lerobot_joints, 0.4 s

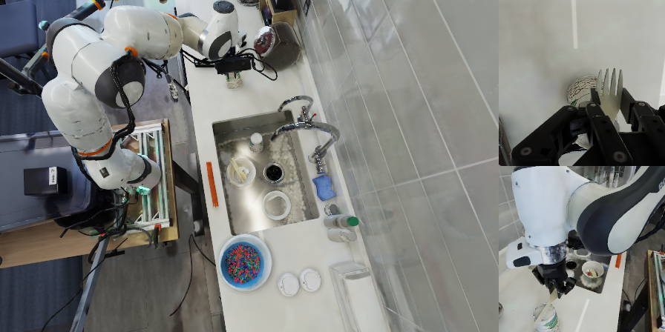R joints 24 19 16 -117 -9 135 -45, 458 372 315, 0 -2 -100, -100 0 0, 27. Camera 433 -297 1244, 4 24 -97, 99 -16 0
{"j1.pos": 23.6, "j2.pos": 19.0, "j3.pos": 16.3, "j4.pos": -117.2, "j5.pos": -9.1, "j6.pos": 135.2, "j7.pos": -45.2, "grip.pos": 31}

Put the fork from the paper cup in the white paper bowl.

{"j1.pos": 20.5, "j2.pos": 11.0, "j3.pos": 15.3, "j4.pos": -123.7, "j5.pos": -9.4, "j6.pos": 132.2, "j7.pos": -48.4, "grip.pos": 0}
